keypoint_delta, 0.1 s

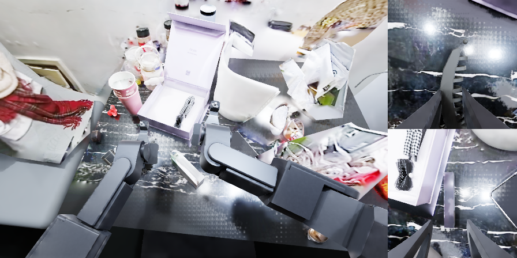R 40 525 272, -7 89 45, 98 14 -12, 45. L -165 600 236, 2 95 30, 100 -1 -4, 26. Base. Camera 614, 0 87 50, 100 0 0

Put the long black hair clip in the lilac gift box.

R500500500496499501504501499 L500495498493500501506500501 B500500500
